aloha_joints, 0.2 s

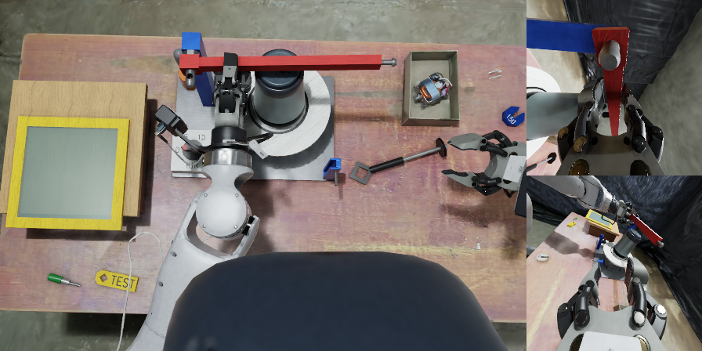R joints -48 -17 28 -77 -93 -35 -78, 361 -274 287, 11 99 -6, 89 -7 44, 44. L joints 89 -96 -64 -103 3 6 25, 505 82 302, 100 0 -2, 2 8 100, 26. Camera 188 23 1067, 17 0 -98, 3 -100 0
[1.549, -1.675, -1.111, -1.802, 0.058, 0.112, 0.437, 0.22, -0.830, -0.289, 0.495, -1.340, -1.618, -0.612, -1.358, 0.36]

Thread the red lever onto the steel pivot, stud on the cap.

[1.546, -1.673, -1.107, -1.802, 0.068, 0.128, 0.442, 0.00, -0.830, -0.289, 0.495, -1.340, -1.618, -0.612, -1.358, 0.37]
